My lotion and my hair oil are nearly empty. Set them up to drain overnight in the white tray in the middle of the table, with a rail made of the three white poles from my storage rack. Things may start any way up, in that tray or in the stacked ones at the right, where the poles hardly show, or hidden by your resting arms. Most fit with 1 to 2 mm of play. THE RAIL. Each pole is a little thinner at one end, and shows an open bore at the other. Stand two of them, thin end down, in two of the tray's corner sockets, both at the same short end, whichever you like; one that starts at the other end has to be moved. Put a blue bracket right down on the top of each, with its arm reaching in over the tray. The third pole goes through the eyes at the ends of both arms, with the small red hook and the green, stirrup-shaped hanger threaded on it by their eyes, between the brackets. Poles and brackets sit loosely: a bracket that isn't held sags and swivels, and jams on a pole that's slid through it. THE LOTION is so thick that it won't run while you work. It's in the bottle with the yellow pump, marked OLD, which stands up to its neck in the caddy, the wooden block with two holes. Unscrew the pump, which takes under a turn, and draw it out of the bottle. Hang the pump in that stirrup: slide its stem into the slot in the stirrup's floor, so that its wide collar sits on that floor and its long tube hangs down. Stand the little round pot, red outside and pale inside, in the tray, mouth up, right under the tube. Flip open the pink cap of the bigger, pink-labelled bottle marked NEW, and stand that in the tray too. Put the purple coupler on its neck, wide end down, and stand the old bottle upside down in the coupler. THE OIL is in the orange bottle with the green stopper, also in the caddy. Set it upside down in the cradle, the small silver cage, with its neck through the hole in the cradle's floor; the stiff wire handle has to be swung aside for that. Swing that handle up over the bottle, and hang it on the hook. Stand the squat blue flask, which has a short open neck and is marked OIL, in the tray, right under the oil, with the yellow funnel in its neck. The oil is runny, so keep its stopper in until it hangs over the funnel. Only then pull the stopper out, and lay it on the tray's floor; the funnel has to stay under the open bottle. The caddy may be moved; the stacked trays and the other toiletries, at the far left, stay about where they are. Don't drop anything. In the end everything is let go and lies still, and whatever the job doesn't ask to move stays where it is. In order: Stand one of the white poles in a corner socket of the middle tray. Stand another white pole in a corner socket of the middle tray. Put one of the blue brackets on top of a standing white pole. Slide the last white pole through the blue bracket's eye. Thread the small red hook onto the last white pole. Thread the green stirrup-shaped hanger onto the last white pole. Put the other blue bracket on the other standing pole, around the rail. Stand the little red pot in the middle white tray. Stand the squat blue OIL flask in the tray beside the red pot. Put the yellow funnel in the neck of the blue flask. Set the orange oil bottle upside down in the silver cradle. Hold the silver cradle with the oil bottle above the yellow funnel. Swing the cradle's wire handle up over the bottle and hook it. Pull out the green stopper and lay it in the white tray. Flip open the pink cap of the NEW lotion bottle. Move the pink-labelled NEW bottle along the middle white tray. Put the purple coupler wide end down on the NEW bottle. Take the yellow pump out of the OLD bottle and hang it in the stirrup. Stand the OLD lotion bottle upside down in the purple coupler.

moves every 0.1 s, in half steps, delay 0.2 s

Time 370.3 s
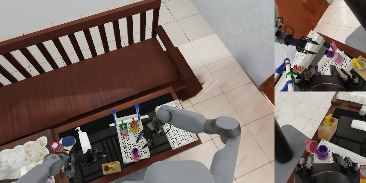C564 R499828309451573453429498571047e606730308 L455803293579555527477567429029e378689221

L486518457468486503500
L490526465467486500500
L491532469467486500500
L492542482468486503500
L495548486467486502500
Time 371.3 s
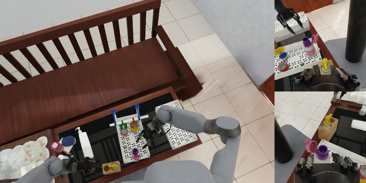C564 R499828309451573453429498571047e606730308 L450820281571570509500513401029e377692224

L500520498489494502500
L505520497490496500500
L502516499492498500500
L500516500492496500500
L502514500492496500500
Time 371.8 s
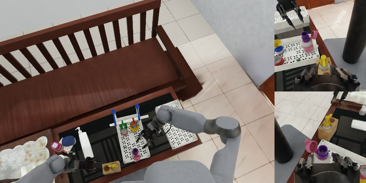C564 R499828309451573453429498571047e606730308 L450823280571570507504506400029e376697226

L502516500492498500500
L502512500
L501504502
hold
hold
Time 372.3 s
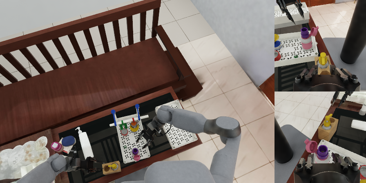C564 R499828309451573453429498571047e606730308 L450827280570571504506500400029e376701228

hold
L518516502
L529528501
L529526499
L520522495
L517520498
L517518496
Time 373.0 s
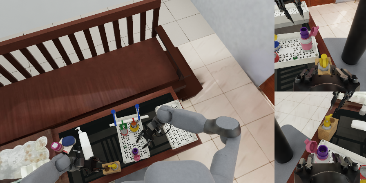C564 R499828309451573453429498571047e606730308 L455831281570571504506500400029e376705230

L513516497
L509514496
L509514496
L511512497
L511512497
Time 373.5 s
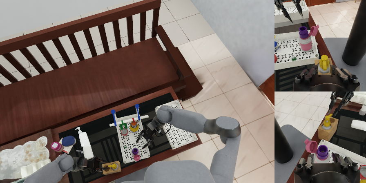C564 R499828309451573453429498571047e606730308 L458835282571571504506500400029e376708231

L507510496
L503506495498500501472
L501504496498500501472
L503500497500500500483
L504500499500500498493
